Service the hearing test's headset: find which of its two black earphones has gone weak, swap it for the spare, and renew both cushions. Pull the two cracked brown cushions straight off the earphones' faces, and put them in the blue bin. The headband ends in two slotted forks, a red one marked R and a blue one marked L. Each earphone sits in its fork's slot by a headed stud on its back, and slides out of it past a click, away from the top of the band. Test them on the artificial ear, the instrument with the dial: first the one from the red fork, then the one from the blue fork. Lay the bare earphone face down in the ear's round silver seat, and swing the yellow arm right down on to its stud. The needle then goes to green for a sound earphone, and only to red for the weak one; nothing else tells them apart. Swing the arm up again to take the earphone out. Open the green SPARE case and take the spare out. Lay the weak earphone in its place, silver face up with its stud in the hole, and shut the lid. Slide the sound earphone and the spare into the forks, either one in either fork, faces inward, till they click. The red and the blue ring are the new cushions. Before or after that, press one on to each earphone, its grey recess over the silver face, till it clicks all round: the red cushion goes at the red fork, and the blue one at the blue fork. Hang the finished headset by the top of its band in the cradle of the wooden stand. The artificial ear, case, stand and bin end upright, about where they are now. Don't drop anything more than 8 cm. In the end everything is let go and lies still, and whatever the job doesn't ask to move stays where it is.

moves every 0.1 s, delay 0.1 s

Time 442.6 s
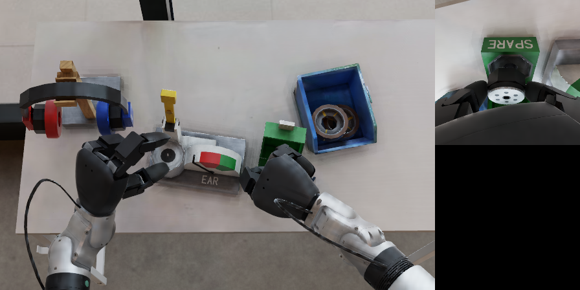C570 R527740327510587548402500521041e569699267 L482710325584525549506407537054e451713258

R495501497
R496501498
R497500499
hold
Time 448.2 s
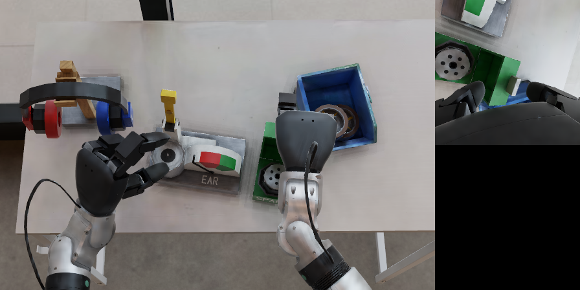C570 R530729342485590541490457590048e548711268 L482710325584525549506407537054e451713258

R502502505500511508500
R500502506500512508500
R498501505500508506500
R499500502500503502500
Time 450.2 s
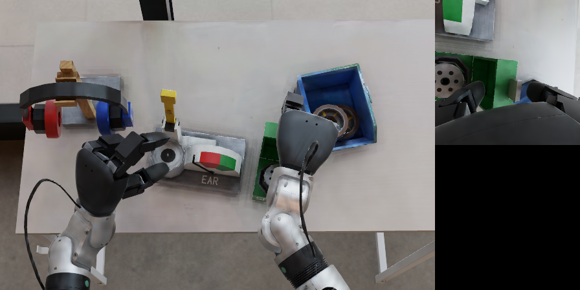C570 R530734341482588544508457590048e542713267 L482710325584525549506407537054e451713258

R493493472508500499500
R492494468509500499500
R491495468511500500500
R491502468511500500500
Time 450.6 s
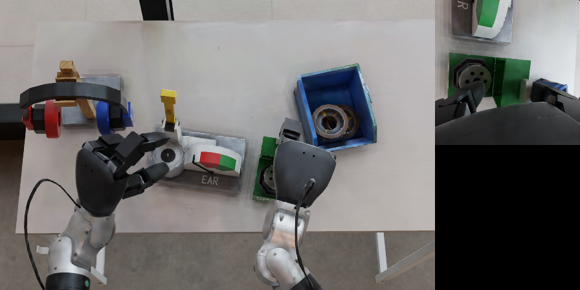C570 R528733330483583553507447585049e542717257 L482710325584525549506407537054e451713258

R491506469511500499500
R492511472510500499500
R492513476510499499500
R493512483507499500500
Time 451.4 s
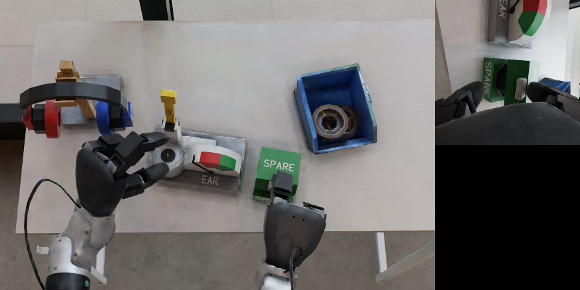C570 R525739317485571569506431572049e540719242 L482710325584525549506407537054e451713258

R498510493e501500498 Le500500500
R497511492500500501500
R497510492
R497511492
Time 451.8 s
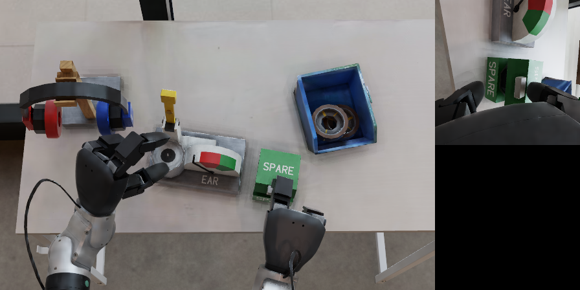C570 R525741316485569570506430571049e540719242 L482710325584525549506407537054e451713258

R497512492500500501500
R498510493e500500498 Le500500500
R498511493
R498512493499500502500
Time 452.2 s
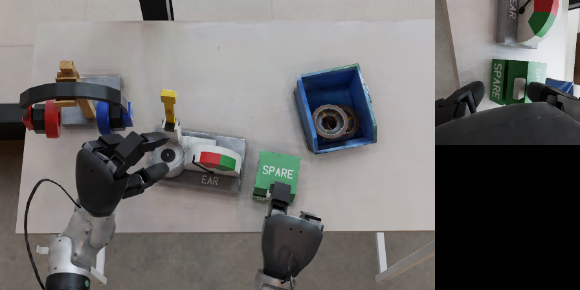C570 R525743315485568572506428569049e539719241 L482710325584525549506407537054e451713258

R497511493
R497508494
R499506495
R499506495
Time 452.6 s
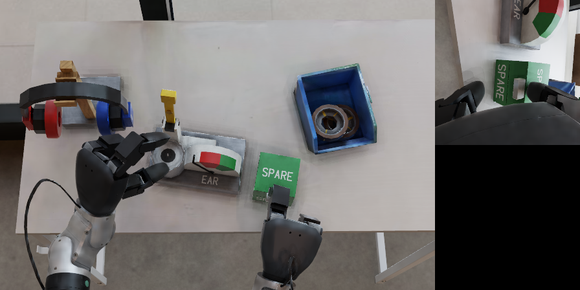C570 R525744314484567572506428569049e540719241 L482710325584525549506407537054e451713258

R499506495
R499506495
R499505496
R500505497
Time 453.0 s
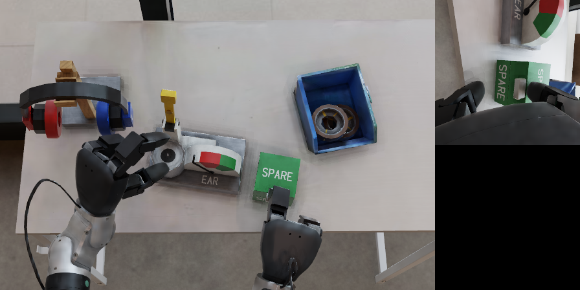C570 R524744314484567572507427569049e540719241 L482710325584525549506407537054e451713258

R500504498
R500504498
R500504498
R501503499
R501503499
R505494499 L496499495499500500510
R509486499 L492497490499500500510
R518475500500501499511 L486493485500500499520
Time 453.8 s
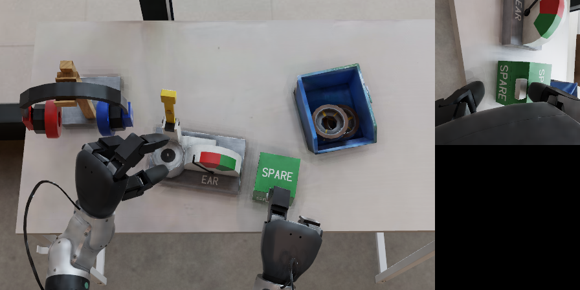C570 R525744313482570569508431572050e541719240 L481710323584526548507408538057e450713256

R525466502503501497511 L483490482501500499518
R521464505506500498509 L486491484501500500515
R521464506506500499527 L487490485502500500522
R524466506505500499526 L487491486502500500519
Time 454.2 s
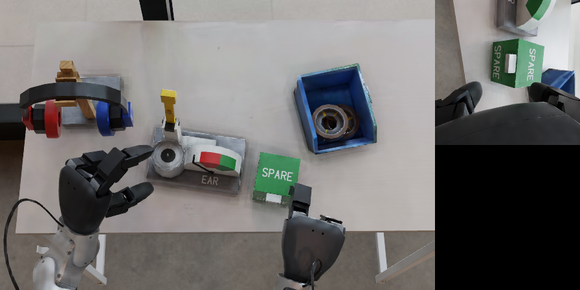C570 R533737312483572567508433574059e548718238 L477708317583526549506408538072e448714250

R526467506506500498521 L487492486501500499515
R520470506506500499514 L490493489501501499510
R517474506506501499524 L492494491501500499515
R515478506506501499522 L493496493500500500514
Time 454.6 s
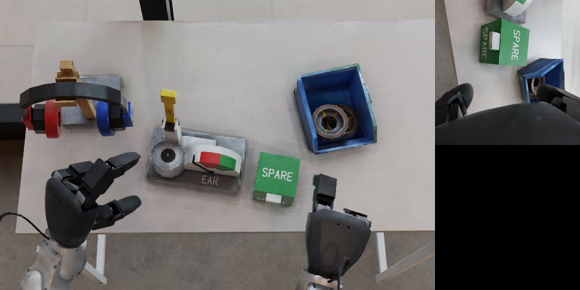C570 R541730313484572568507432573080e555716237 L473706313584525549506407537085e445713246

R513480505505501499517 L494496494500500500511
R511482504505500499512 L494497495500500500508
R510483504505500499509 L495498495500500500506
R510484504505500499507 L495498496500500500505
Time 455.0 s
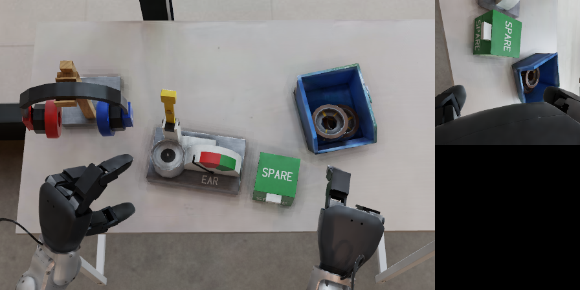C570 R544728313483572568508432573089e557715237 L472706311584525548506407537090e445713244

R509483505505500498506 L496498496500500500505
R509483505505500498505 L495498496500499500505
R508484504505500498505 L496498497
R506486504506501499505 L497499498
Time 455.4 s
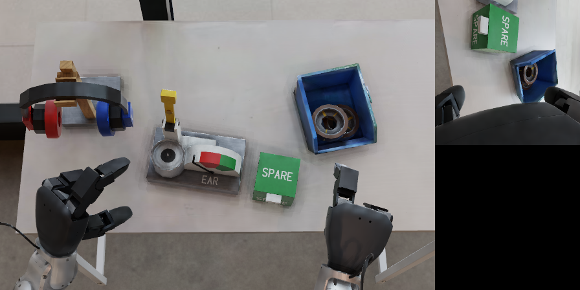C570 R546726314483572568507433573090e559714236 L471705310584525548506407537091e444713243

R504488504505501499505 L497500499
R503488504505500498505 L497500500
R503488504505500498505 L497500500
R503488504506500498505 L498500500
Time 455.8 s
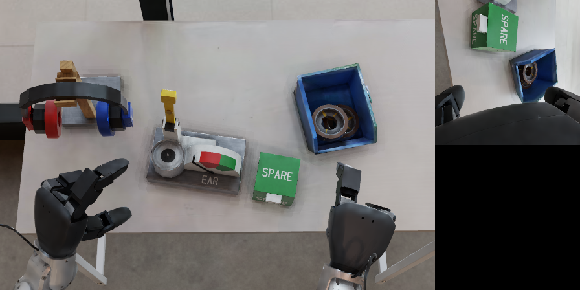C570 R546726314483572568507432573090e559714236 L471705310584525549506407537091e444713243

R502490504505500499505
R501493502503500499505
R500496501502500499505
R500498501501500499505
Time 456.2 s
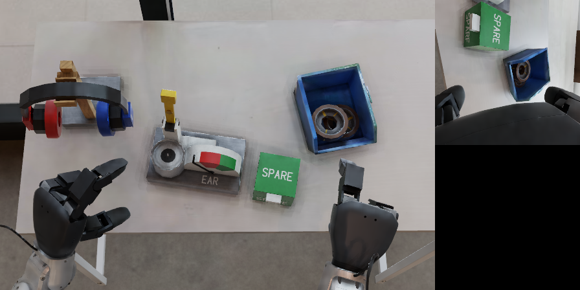C570 R547723314484569571507430571090e559713237 L470705310584525549506407537091e444713243

R501499501501500499505
R501500500500500499505
R500501500500500500505
R500501500499500500505
R500501500499500500505
R500500500500500500505
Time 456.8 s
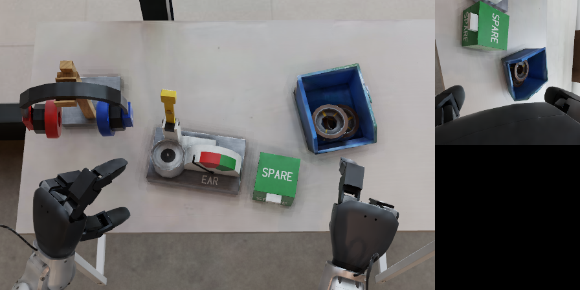C570 R547723315484569571507429570090e559713237 L470705310584525549506407537091e444713243

R500500500500501500505
R500500500500501500505
R500500500500500500505
hold
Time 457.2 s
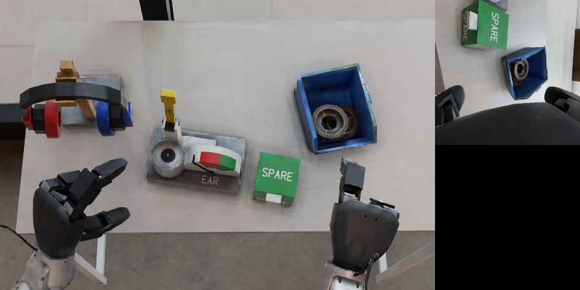C570 R547723315485569571507429570090e559714237 L470705310584525549506407537091e444713243

hold
hold
hold
hold
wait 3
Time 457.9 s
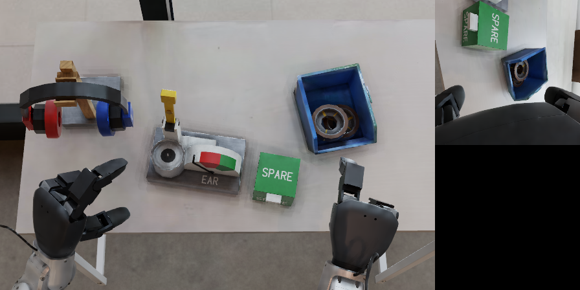C570 R547723315484569571507429570090e559713237 L470705310584525549506407537091e444713243

hold
hold
hold
hold
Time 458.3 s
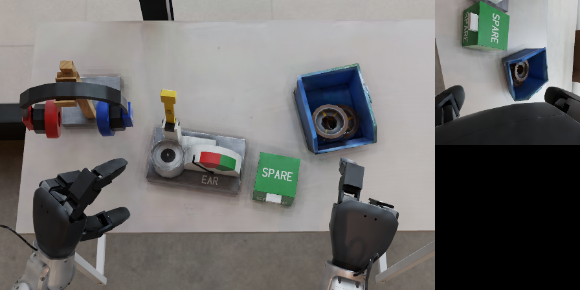C570 R547723315484569571507429570090e559713237 L470705310584525549506407537091e444713243

hold
hold
hold
hold
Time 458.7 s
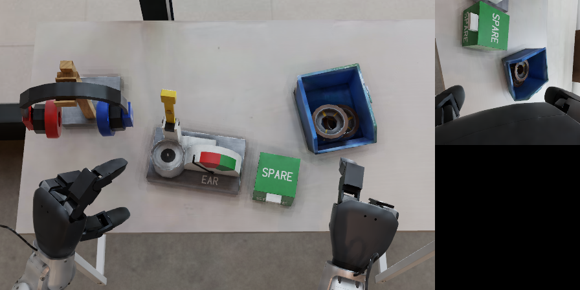C570 R547723315484569571507429570090e559713237 L470705310584525549506407537091e444713243

done
